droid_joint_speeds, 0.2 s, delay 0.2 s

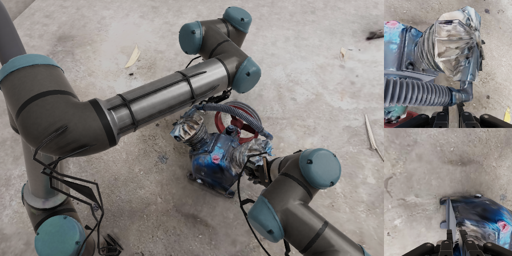R joints 80 -106 122 -113 -68 -14, 422 -89 232, 17 36 -92, -12 93 34, 13. L joints 68 -70 76 -79 -89 -33, 563 169 240, -26 13 -96, -16 97 17, 13. Camera 37 -134 1011, 46 31 -83, 55 -83 0

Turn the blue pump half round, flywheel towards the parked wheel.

[0.00, 0.04, -0.05, 0.05, -0.02, -0.09, 0.85, 0.01, -0.04, 0.06, -0.03, -0.03, -0.09, 0.85]
